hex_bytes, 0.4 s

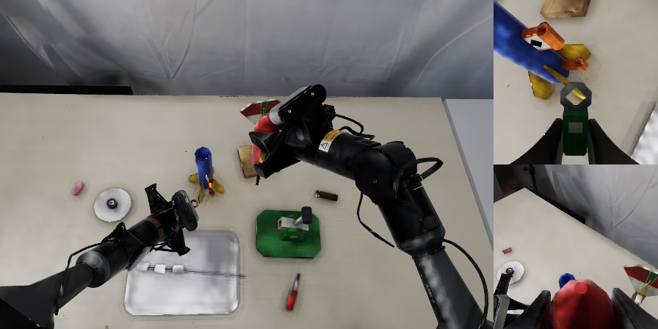R 56 518 351, -61 52 59, 71 2 71, 42. L -110 825 332, 35 69 63, 47 46 -76, 15. Camera 926, 4 88 48, 100 -4 0

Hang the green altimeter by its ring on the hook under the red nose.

800800800800800800FFFA8285684685EAD463BFFF
